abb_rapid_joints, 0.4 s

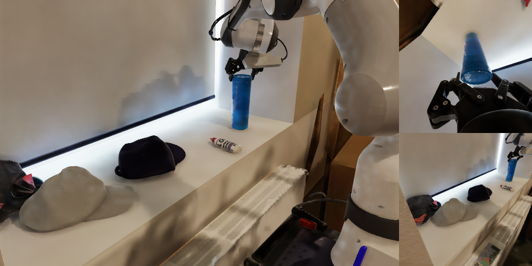R joints -28 45 -18 -80 27 153 -22, 640 -566 204, 42 -32 -85, 60 80 0, 88. Camera -60 630 497, 57 -74 -35, -80 -60 0
MoveAbsJ [-28.3,45.1,-17.6,-79.6,26.9,152.8,-22.3], vmax, fine, tool0;
g_MoveTo 88.0;

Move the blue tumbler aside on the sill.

MoveAbsJ [-28.2,44.9,-17.7,-80.0,26.8,152.9,-22.4], vmax, fine, tool0;
g_MoveTo 47.6;
